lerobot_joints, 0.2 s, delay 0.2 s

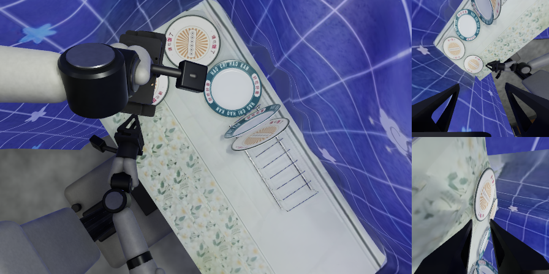R joints -8 21 -82 -101 -79 30 -16, 295 193 46, 56 68 -48, 28 38 88, 33. L joints -113 39 -85 -87 66 82 -47, 401 164 421, 1 1 -100, -67 -74 -1, 89. Camera 418 -5 996, 3 4 -100, 83 -56 0
{"right_j1.pos": -8.3, "right_j2.pos": 21.5, "right_j3.pos": -81.7, "right_j4.pos": -100.7, "right_j5.pos": -79.4, "right_j6.pos": 30.2, "right_j7.pos": -15.7, "right_grip.pos": 37, "left_j1.pos": -113.3, "left_j2.pos": 39.0, "left_j3.pos": -85.0, "left_j4.pos": -86.9, "left_j5.pos": 66.3, "left_j6.pos": 82.3, "left_j7.pos": -47.5, "left_grip.pos": 99}

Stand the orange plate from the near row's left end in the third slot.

{"right_j1.pos": -6.6, "right_j2.pos": 19.6, "right_j3.pos": -80.6, "right_j4.pos": -98.1, "right_j5.pos": -79.2, "right_j6.pos": 29.7, "right_j7.pos": -13.4, "right_grip.pos": 38, "left_j1.pos": -113.5, "left_j2.pos": 38.7, "left_j3.pos": -84.9, "left_j4.pos": -86.8, "left_j5.pos": 66.4, "left_j6.pos": 82.6, "left_j7.pos": -47.6, "left_grip.pos": 99}
